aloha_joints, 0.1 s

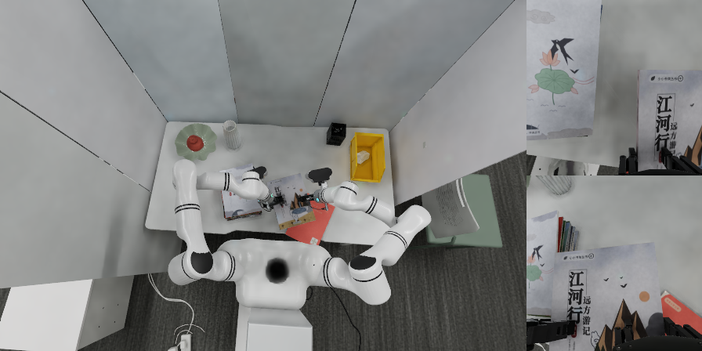R joints 39 79 -129 -111 -117 -71 228, 296 -124 142, 15 28 -95, 31 -92 -22, 43. L joints -73 -84 152 99 99 55 -282, 257 1 145, -1 -30 -95, 30 -91 29, 32. Camera 16 49 1310, 30 1 -95, 6 -100 0
[-1.270, -1.472, 2.645, 1.725, 1.729, 0.967, -4.930, 0.52, 0.675, 1.370, -2.247, -1.936, -2.043, -1.231, 3.976, 0.70]

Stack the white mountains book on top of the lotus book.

[-1.126, -1.315, 2.606, 1.753, 1.637, 0.925, -4.693, 0.47, 0.840, 1.557, -2.269, -1.868, -2.111, -1.274, 4.130, 0.65]
